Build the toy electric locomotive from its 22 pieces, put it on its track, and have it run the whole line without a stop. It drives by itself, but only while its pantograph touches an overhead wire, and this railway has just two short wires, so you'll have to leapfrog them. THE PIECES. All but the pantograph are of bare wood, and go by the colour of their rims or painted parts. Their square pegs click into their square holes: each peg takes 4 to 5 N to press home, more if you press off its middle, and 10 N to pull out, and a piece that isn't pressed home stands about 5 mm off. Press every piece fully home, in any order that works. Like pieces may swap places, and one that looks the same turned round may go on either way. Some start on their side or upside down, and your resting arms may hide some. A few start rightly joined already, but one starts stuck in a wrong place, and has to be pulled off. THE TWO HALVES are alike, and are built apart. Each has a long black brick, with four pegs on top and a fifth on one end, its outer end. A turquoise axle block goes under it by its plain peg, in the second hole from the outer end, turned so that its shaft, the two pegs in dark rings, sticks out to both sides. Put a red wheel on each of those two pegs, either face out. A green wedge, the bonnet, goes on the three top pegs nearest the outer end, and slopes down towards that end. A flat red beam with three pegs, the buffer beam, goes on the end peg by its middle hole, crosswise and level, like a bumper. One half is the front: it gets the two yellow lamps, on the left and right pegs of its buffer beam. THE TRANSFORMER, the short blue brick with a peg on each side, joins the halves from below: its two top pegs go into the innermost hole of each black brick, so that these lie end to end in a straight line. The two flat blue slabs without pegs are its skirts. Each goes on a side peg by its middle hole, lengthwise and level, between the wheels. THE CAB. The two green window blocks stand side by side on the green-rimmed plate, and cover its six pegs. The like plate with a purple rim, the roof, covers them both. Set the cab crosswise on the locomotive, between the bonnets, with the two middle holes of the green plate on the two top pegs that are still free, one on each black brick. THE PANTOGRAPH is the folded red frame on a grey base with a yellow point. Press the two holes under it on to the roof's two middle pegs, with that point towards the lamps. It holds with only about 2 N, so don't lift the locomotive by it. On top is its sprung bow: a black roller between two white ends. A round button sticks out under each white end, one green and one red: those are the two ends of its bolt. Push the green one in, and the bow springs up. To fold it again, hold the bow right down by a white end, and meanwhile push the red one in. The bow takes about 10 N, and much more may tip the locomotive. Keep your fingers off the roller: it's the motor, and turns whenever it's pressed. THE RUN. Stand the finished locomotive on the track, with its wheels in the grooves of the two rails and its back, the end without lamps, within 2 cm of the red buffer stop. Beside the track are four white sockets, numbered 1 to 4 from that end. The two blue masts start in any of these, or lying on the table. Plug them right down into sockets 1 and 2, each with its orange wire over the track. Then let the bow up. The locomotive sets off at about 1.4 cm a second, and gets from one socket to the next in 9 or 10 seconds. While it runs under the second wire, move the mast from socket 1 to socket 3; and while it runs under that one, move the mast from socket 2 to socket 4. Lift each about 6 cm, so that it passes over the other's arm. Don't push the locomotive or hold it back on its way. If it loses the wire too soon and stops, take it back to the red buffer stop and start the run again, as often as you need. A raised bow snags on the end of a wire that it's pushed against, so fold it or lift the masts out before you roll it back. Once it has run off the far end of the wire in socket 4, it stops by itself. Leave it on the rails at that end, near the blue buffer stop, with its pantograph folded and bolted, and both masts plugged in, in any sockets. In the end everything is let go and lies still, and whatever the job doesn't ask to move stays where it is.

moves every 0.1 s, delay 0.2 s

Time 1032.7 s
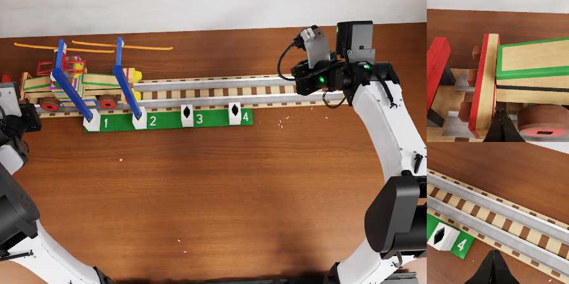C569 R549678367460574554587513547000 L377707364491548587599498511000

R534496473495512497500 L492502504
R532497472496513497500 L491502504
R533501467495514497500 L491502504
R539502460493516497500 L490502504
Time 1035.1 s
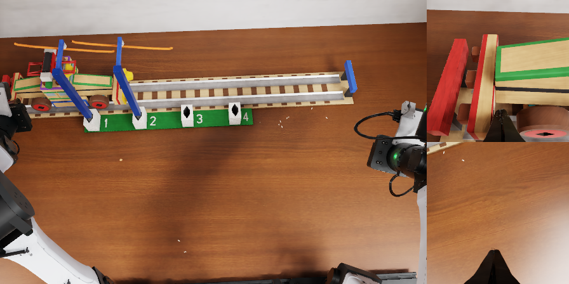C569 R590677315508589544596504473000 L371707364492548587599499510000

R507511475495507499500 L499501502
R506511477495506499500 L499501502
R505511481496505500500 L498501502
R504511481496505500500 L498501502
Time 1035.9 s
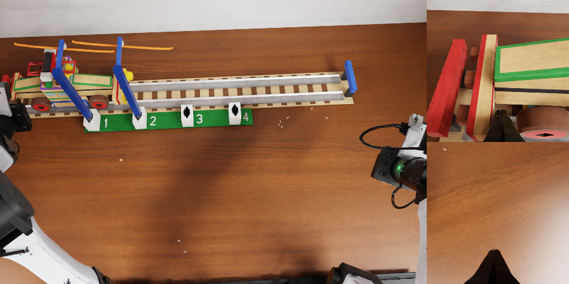C569 R593678308513590541594502465000 L371707364492548587600498510000

R502510485496503500500
R502510486496503500500
R501510487496503500500
R501510487496502500500
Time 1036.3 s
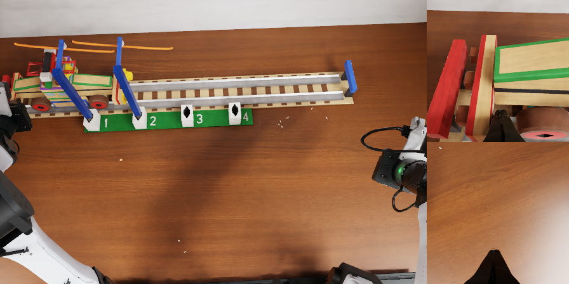C569 R593678306514591540593502463000 L371707364492548587600498510000

R501510487496502500500
R501510487496502500500
R501510487497502500500 L501499501
R501510487497502500500
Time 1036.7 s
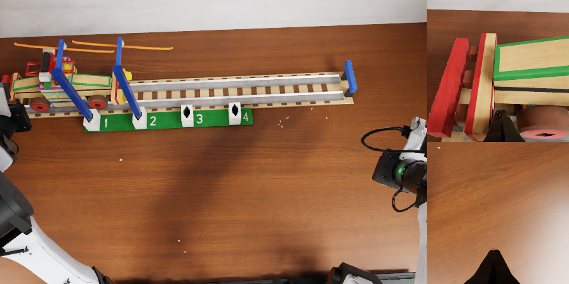C569 R593678306514591540593502463000 L371707364492548587599499510000

R501510487497502500500
R501509488497502500500
R501509488497502500500
R501506491497501500500
R501506492
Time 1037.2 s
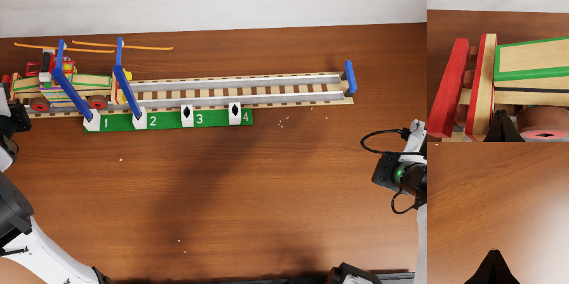C569 R593679305515591539593501462000 L371707364492548587599499510000

R501506492
R501506492
R501506492
R501505492
R501505493
R501505493
R501505493
R501505493
R501505493
R501505494
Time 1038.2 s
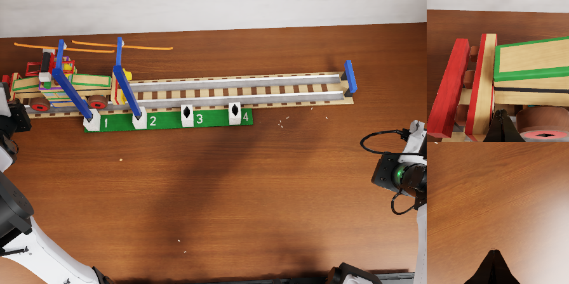C569 R593679305514591538593501462000 L371707364492548587599499510000

R501503495
R501502497
R500501498
hold
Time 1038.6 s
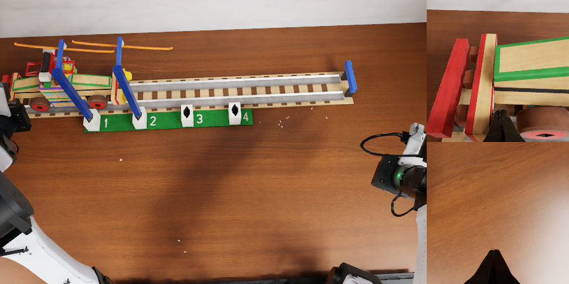C569 R594680303515592537592501461000 L371707364492548587599499510000

hold
L503499498
L505498497
L507495491
L508492486
L509487478
L508479474
L507474473503501502500
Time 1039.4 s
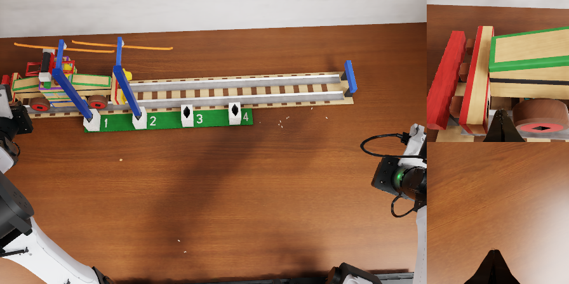C569 R594681303515592537592501461000 L372708362493549587599498510000

L507476472503502501500
L512481479504504500500
L516482486506506499500
L523480490508510499500
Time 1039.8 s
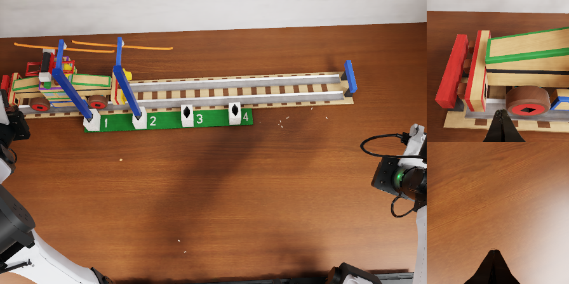C569 R594681303515592537592501461000 L374702356493547588600499509000

L527476489510512498500
L534469487513516498500
L540465484515518498500
L543466482514519498500
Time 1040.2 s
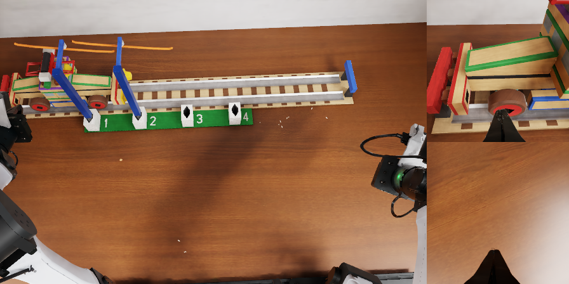C569 R594681303515592537592501461000 L379697355501540592600498500000

L543469480513519498500
L538475480511517498500
L533479480509515498500
L527486486506512497500
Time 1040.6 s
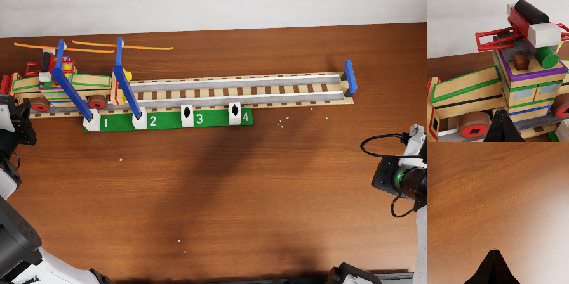C569 R594681303515592537592501461000 L390688352518526595598500482000

L523489493504509498500
L518494500503506498500
L515497504501503498500
L513500506500502497500
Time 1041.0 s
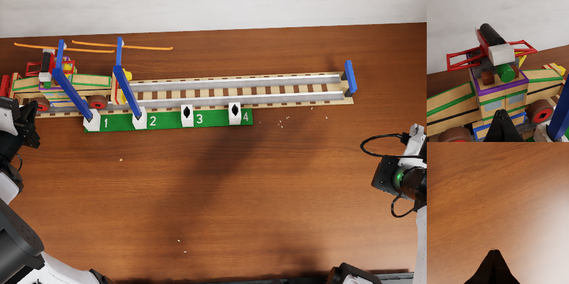C569 R594681303515592537592501461000 L396684350528519594596502471000

L510502507499501497500
L505503505
L503504506
L502503508
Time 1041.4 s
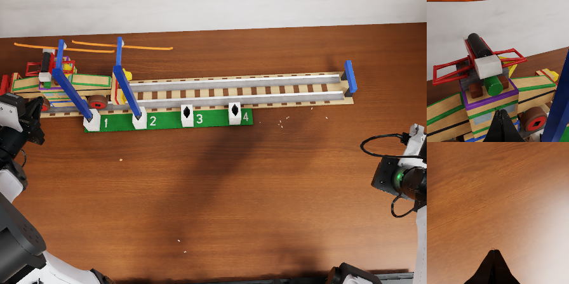C569 R594681303515592537592501461000 L399683352531518593595502468000

L503503509
L502503508
L501503505
L500503503
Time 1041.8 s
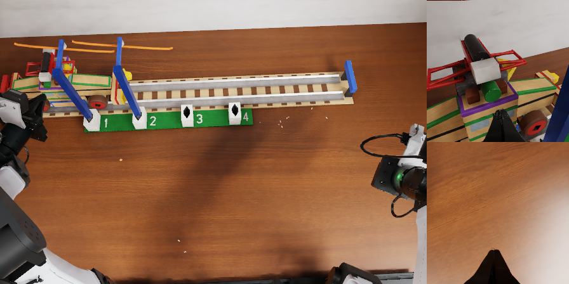C569 R594681303515592537592501461000 L400683354532518593595502467000

L499502502
L500502502
L500502501
L500502501
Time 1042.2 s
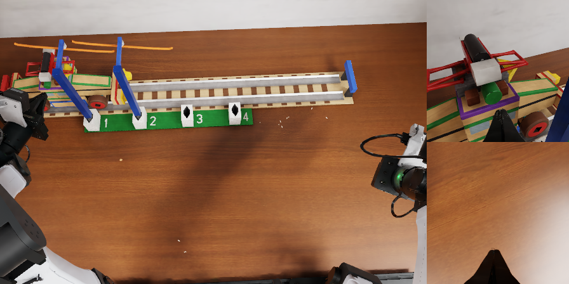C569 R594681303515592537592501461000 L400683355531518593595501468000

L500502501
L500502501
L500502501
L500502501
L501502501
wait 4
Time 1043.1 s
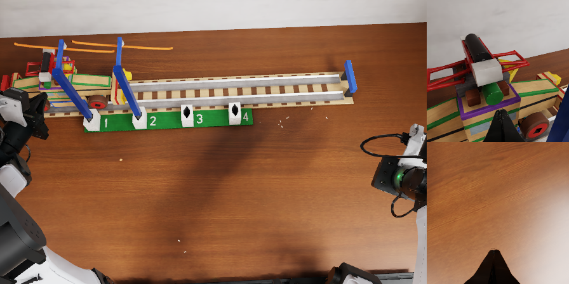C569 R594681303515592537592501461000 L400683355531518593595501468000

L500502504500497501500
L500502509500495502500
L500502511500493503500
L498503511499492503500
L496502508499492502500
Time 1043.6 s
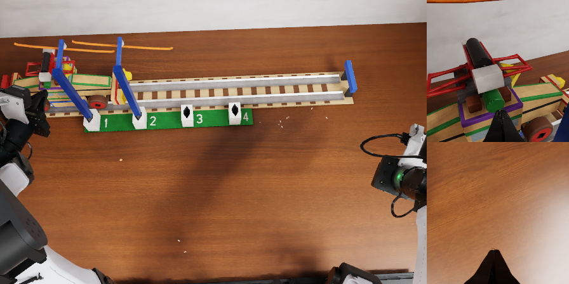C569 R594681303515592537592501461000 L401683357529517594596503471000

L495502506499493501500
L496502503499495501500
L497502501
L498502492499503498500
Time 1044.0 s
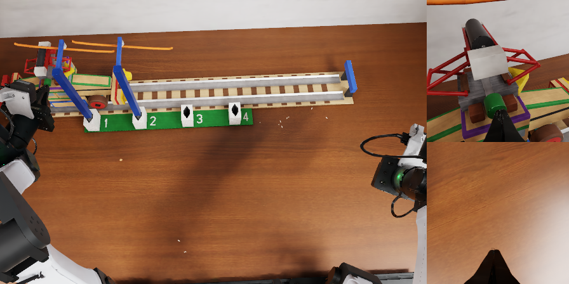C569 R594681303515592537592501461000 L401683360522518596597505476000

L499503484499508495500
L498501477499509496540
L495499472500507497540
L495496464500505499529
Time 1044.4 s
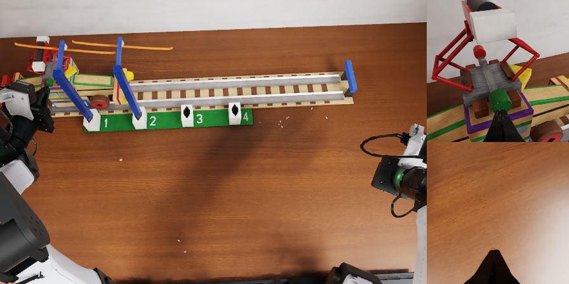C569 R594681303515592537592501461000 L401684359525519595597502474009

L497493455501505500508
L500490462502505502500
L507495469502502503500
L516507472501500503500
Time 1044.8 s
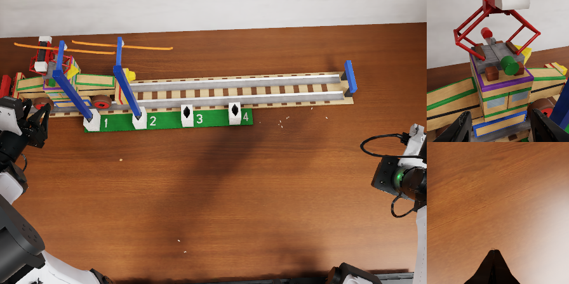C569 R594681303515592537592501461000 L396685349528520594596497472046

L522518484499495503500
L523523499499491503500
L521522507498489502500
L524527507496486498500
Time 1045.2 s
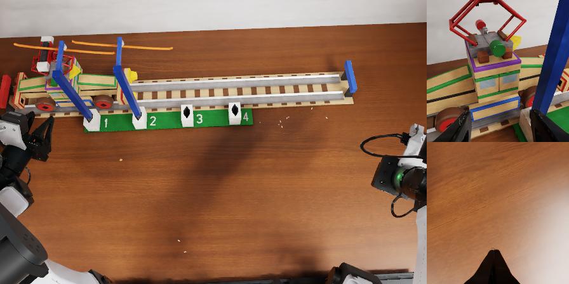C569 R594681303515592537592501461000 L401688343525519595597501474046

L523535504496482496500
L519534501495483495500
L517532500496480493500
L517526501499478494500
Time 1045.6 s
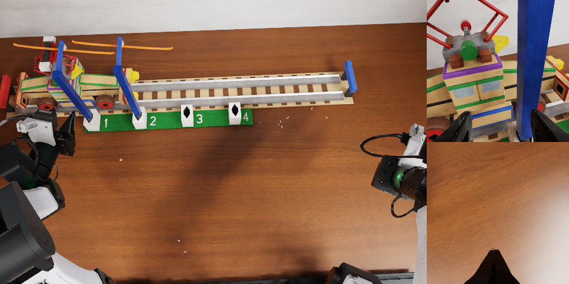C569 R594681303515592537592501461000 L412692348516516597598506483046

L511522499498483494500
L499522504495487494500
L489513510497490496500
L490508514499493498500
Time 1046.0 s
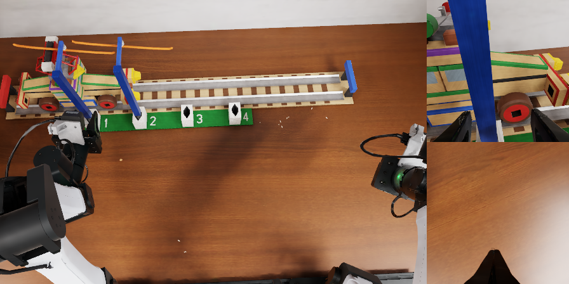C569 R594681303515592537592501461000 L420699351504515599600502495046

L494503516500496499500
L496503514
L497503510
L498503504499499500460
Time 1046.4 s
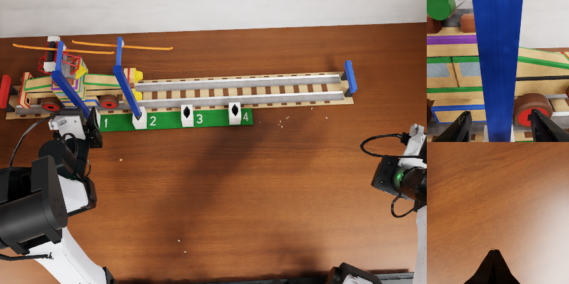C569 R594681303515592537592501461000 L418701355498516599600500502046

L498503501498499500460
L499502500498499500477
L499502500499499500484
L499502500499499500484
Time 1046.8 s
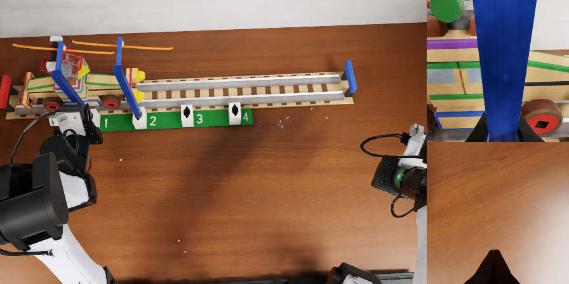C569 R594681303515592537592501461000 L418701357498516599600500502016

L499502500498499500484
L499494502501500501490
L498486504504500502490
L498486504503500502490
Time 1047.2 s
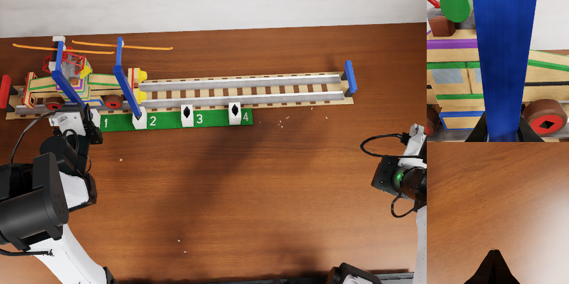C569 R594681303515592537592501461000 L418701357498516599600500502016

L498487504503500501490
L498487504503500502490
L498487504503499502490
L498487504503499502490
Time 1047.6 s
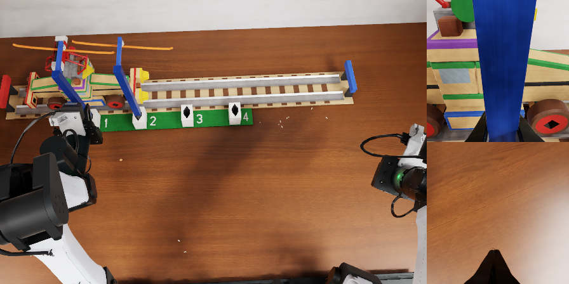C569 R594681303515592537592501461000 L418701357498516599600500502016

L498487504503500502490
L498487504503500502490
L498487504503500502490
L498487504503500502490
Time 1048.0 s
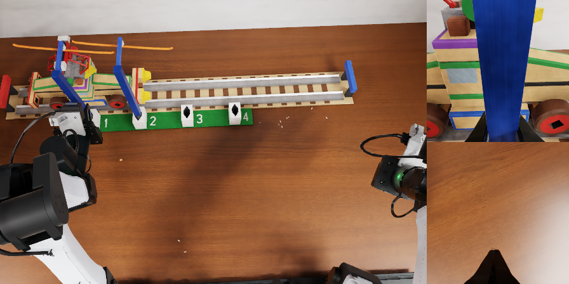C569 R594681303515592537592501461000 L418701357498516599600500503016

L498487504503500502490
L498487504503500502490
L498487504503499502490
L498487504503499502490
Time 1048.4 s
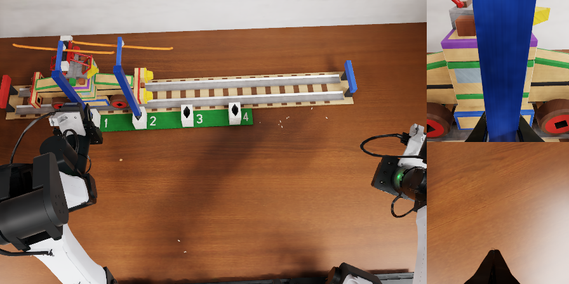C569 R594681303515592537592501461000 L418701357498516599600500503016

L498487504503500502490
L498487504503500502490
L498487504503500502490
L498487504503500502490
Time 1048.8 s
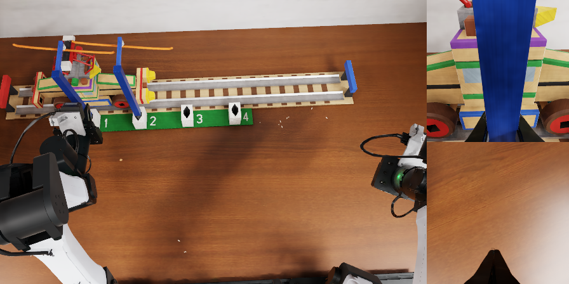C569 R594681303515592537592501461000 L418701357498516599600500503016

L498487504503500502490
L498487504503500502490
L498487504503500502490
L498487504503500502490
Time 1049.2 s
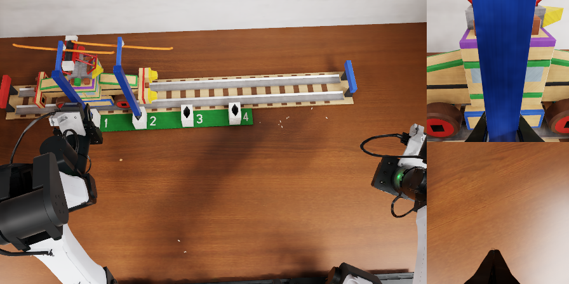C569 R594681303515592537592501461000 L418701357498516599600500503016

L498487504503499502490
L498487504503499502490
L498487504503500502490
L498487504503500501490
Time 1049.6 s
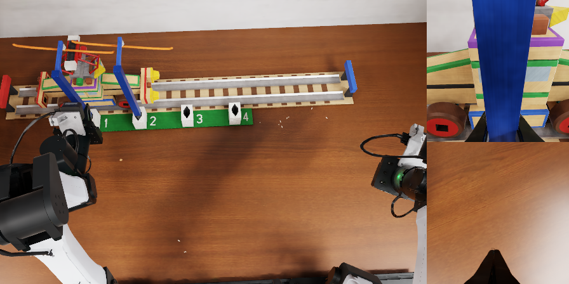C569 R594681303515592537592501461000 L418701357497516599600500503016

L498487504503500501490
L498487504503500502490
L498487503504500502490
L498487503504500502490
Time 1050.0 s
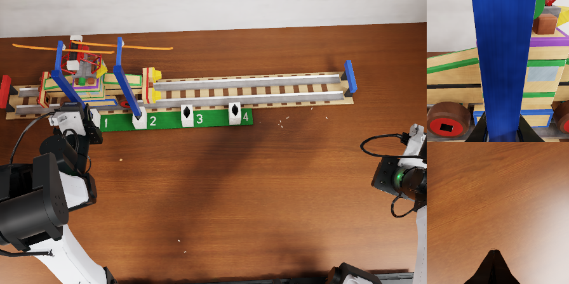C569 R594681303515592537592501461000 L418701357497516599600499503016

L498488503503500502490
L498488503503499502490
L498487503503499502490
L498465505511500504490
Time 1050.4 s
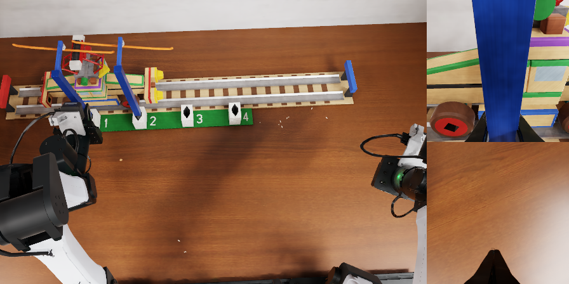C569 R594681303515592537592501461000 L418701357497516599600499503016

L499442506518501506490
L500432504517501506490
L500422502517500506490
L499422502517500506490
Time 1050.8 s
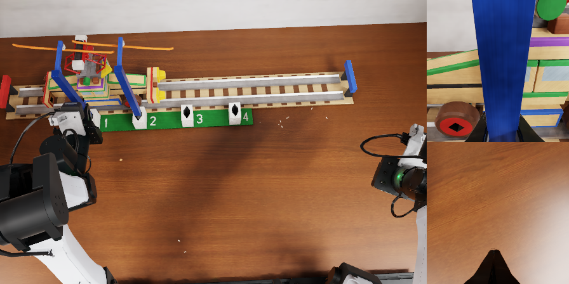C569 R594681303515592537592501461000 L418701357497517599600500503016

L500426500516500505490
L501434498513500504490
L501439498511500504490
L500451499508500503490
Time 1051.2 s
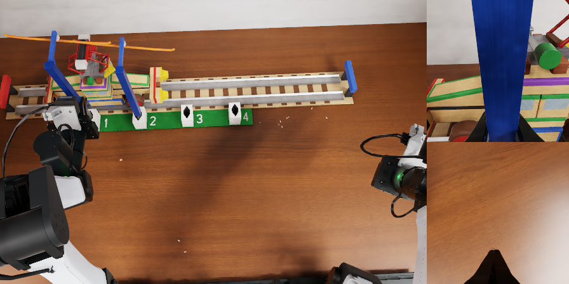C569 R594681303515592537592501461000 L418691357497513599600500503016

L510466494505500501490
L521472489504500501490
L533471486506500501490
L539475483506500500490
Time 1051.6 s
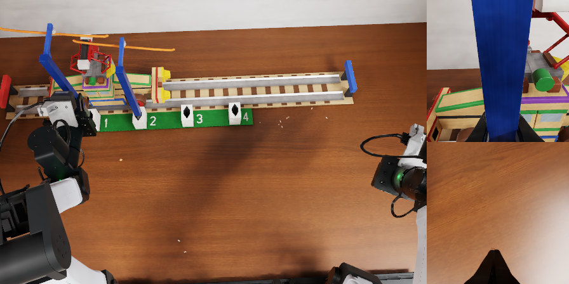C569 R594681303515592537592501461000 L420686356497515599600500503016

L534480483505499500490
L532482486505497499490
L532481488506496499490
L531480490506495499490
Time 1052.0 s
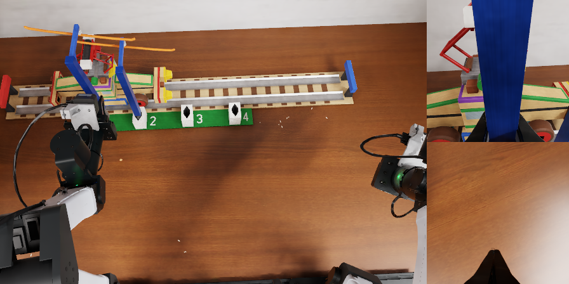C569 R594681303515592537592501461000 L434683352501515599600500499016

L531480491506495499490
L530479492507494498490
L527480492507494498490
L527481496507494497490
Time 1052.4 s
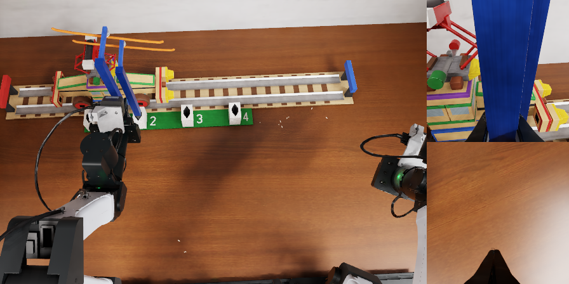C569 R594681303515592537592501461000 L449683351502516599600501498016

L527480500507494497490
L526480504507494497490
L528482510507494497490
L530483514507494496490
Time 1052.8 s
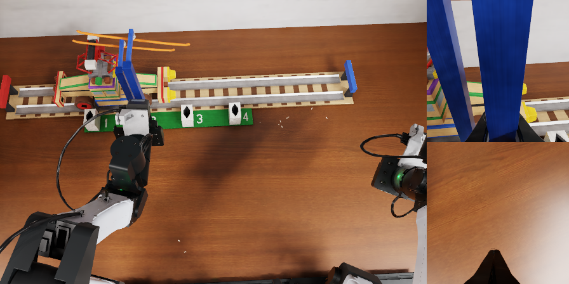C569 R594681303515592537592501461000 L462683349502515599600501498016

L528483514507495496490
L523485515507495496490
L516487516508495496490
L512488515507495496490
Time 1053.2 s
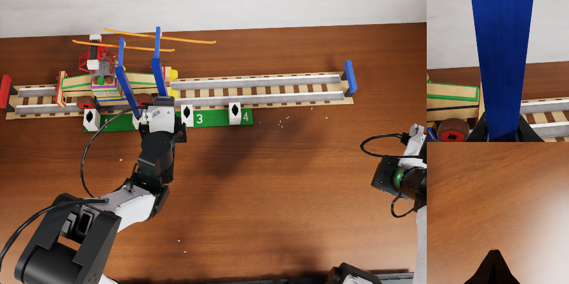C569 R594681303515592537592501461000 L474684352502516599600501498016

L510489513506496496490
L507486510506496496490
L506485509507497496490
L505484509507497496490
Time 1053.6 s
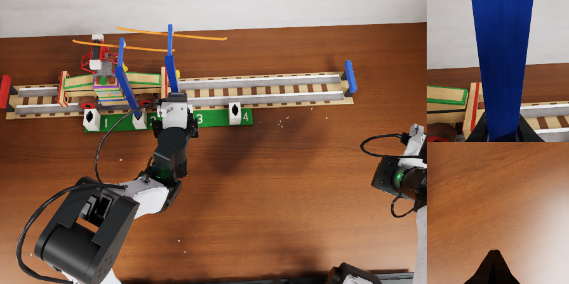C569 R594681303515592537592501461000 L479687356500515599600501500016

L505485509506498496490
L505486508506498496490
L506486508506498496490
L504485506506498496490
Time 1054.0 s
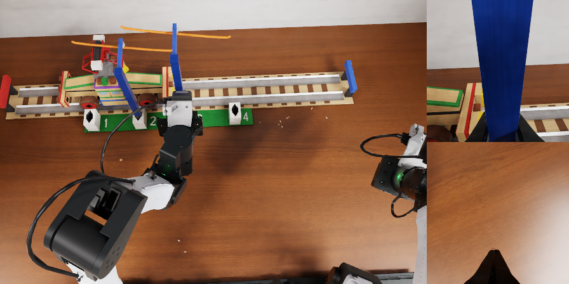C569 R594681303515592537592501461000 L481688357499514599600501501016

L502482505506498496490
L500478504507498496490
L500478504507498496490
L500479504507499496490
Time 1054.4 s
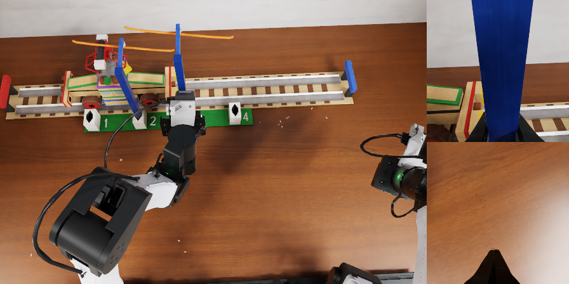C569 R594681303515592537592501461000 L483689358499514599600501501016

L500479504507499496490
L500479504506499496490
L500480504506499496490
L500480504506499496490
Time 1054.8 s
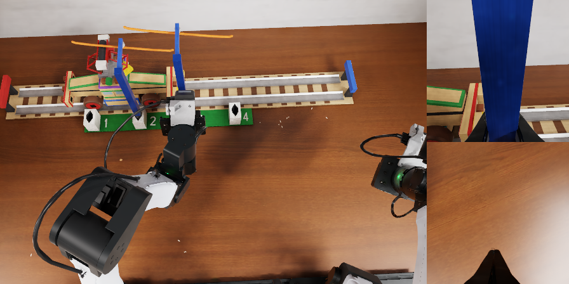C569 R594681303515592537592501461000 L483688358498514599600500502016

L500480504506499496490
L500480504506499496490
L500480504506499496490
L500480504506499496490
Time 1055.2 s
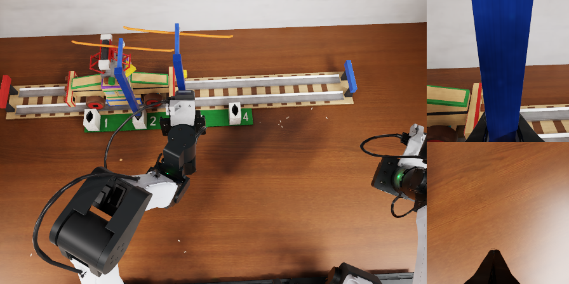C569 R594681303515592537592501461000 L483688358498514599600500502016

L500481504506499497490
L499485502504499498490
L499491501
L498493500
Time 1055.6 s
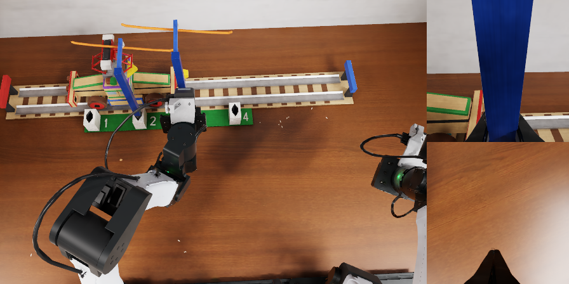C569 R594681303515592537592501461000 L483686359498510599600498502016

L499493500
L499493500
L499493500
L499493500
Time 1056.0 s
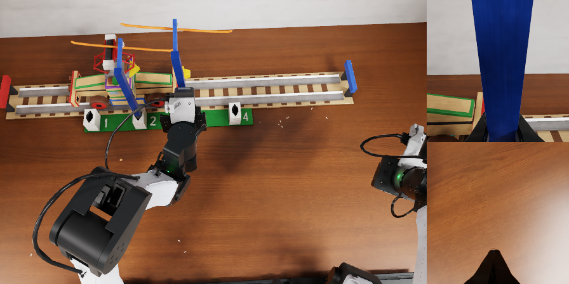C569 R594681303515592537592501461000 L483685359498510599600498502016

L499493500
L499493500
L499493500
L499493500
